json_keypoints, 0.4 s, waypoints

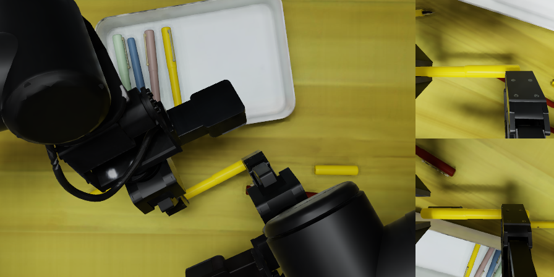R 267 -55 92, 41 21 -89, 78 43 46, 31. L 231 56 79, -42 -23 -88, -78 -40 48, 12. Camera 300 2 698, 2 2 -100, 0 -100 -2
{"right": {"points": [218.3, -80.7, 199.0, 247.5, -66.2, 80.8, 287.1, -44.4, 104.2]}, "left": {"points": [281.1, 83.1, 184.6, 218.2, 49.5, 86.8, 242.9, 62.3, 71.7]}}

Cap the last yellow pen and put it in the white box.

{"right": {"points": [230.9, -118.0, 202.6, 242.1, -114.0, 80.4, 289.3, -98.3, 96.4]}, "left": {"points": [289.9, 81.6, 190.4, 245.1, 44.8, 84.8, 259.3, 56.3, 76.7]}}
